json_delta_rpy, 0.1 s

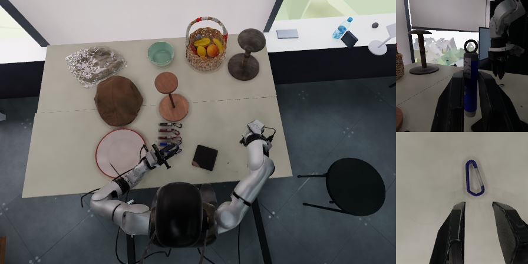R 305 -276 49, -5 -5 -100, -73 68 1, 26. L 260 39 153, 49 -83 26, -86 -51 -1, 12. Camera 62 -43 989, 30 -1 -95, -1 -100 1

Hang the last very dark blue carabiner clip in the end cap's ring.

{"right": {"position": {"x": 0.4, "y": 0.8, "z": -3.4}, "grip": 0.32}, "left": {"position": {"x": 0.5, "y": 0.4, "z": -0.6}, "rotation": {"roll": 0.0, "pitch": 0.0, "yaw": -0.6}, "grip": 0.00}}
